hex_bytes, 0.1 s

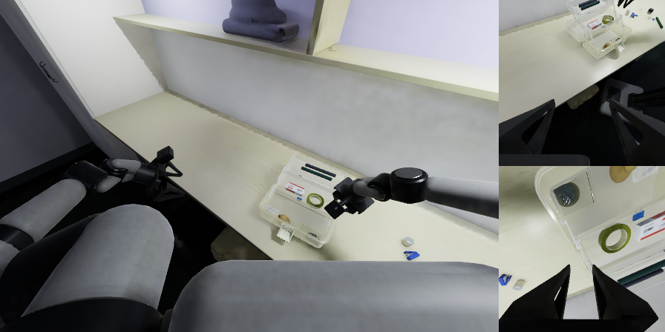R 313 550 364, -3 97 22, -56 -20 80, 36. L -231 483 401, 71 67 21, 32 -4 -95, 90. Base. Camera 683, 0 71 71, 100 0 0

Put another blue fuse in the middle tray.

7A37547F28067ED8B4950800800800800800800016800800800
